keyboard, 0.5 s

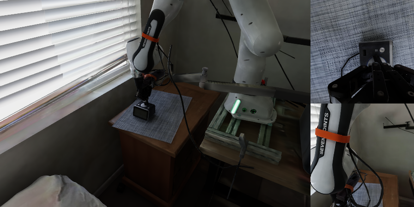R -48 601 894, 15 99 -9, -57 1 -82, 0. Camera 685, 0 56 83, 100 0 0

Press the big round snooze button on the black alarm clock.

> a1 f1
